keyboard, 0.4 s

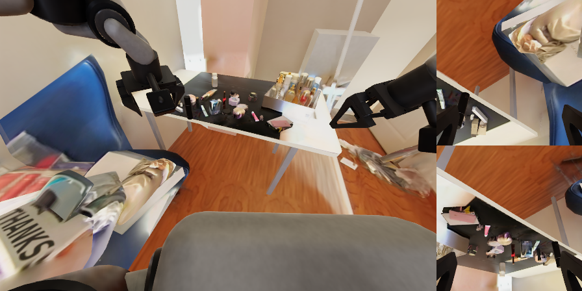R 315 195 282, -18 89 42, -92 0 -40, 89. L -162 200 341, -13 97 22, -87 0 -50, 90. Base. Camera 508, 0 71 70, 100 -1 0

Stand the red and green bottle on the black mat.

B 20 1 -1.3
